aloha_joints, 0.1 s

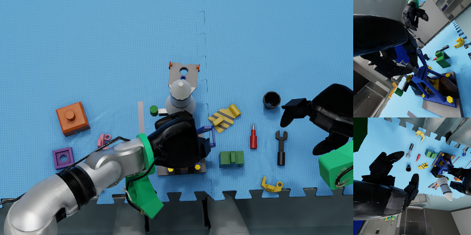R joints -25 -59 5 22 -5 -39 40, 285 -208 190, -15 34 -93, 67 72 16, 61, tips -5 47 136, -8 117 134, -43 38 56. L joints -63 44 -80 6 59 -10 20, 315 -1 119, 60 -14 -78, 20 98 -2, 9, tips 11 -80 129, 11 -91 130, -37 -38 67. Camera 79 29 1040, 29 -2 -96, -7 -100 0
[-1.107, 0.769, -1.390, 0.100, 1.022, -0.178, 0.351, 0.09, 0.011, -0.080, 0.129, 0.011, -0.091, 0.130, -0.037, -0.038, 0.067, -0.431, -1.034, 0.093, 0.392, -0.086, -0.684, 0.697, 0.58, -0.005, 0.047, 0.136, -0.008, 0.117, 0.134, -0.043, 0.038, 0.056]

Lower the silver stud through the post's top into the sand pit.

[-1.107, 0.766, -1.390, 0.100, 1.021, -0.175, 0.347, 0.33, 0.011, -0.075, 0.131, 0.010, -0.095, 0.132, -0.037, -0.038, 0.067, -0.431, -1.034, 0.093, 0.392, -0.086, -0.684, 0.697, 0.57, -0.005, 0.046, 0.136, -0.008, 0.118, 0.134, -0.043, 0.038, 0.056]
